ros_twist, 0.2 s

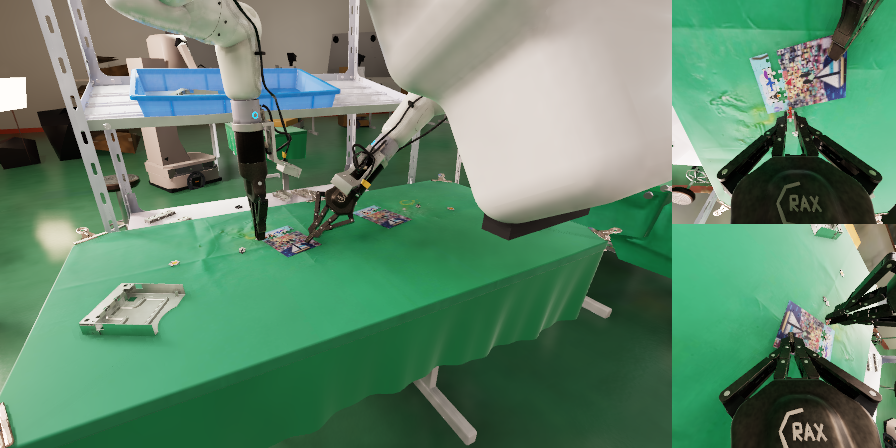R 340 91 15, 2 71 -71, 73 47 50, 0. L 402 193 24, 0 -2 -100, -100 -1 0, 12. Camera -345 385 381, 81 -43 -40, -47 -88 0

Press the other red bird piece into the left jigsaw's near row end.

right_twist: {linear: {x: 0.000, y: 0.000, z: 0.000}, angular: {x: 0.00, y: 0.00, z: 0.00}}
right_gripper: {position: 0.000}
left_twist: {linear: {x: 0.015, y: -0.036, z: -0.006}, angular: {x: 0.01, y: -0.01, z: 0.39}}
left_gripper: {position: 0.005}
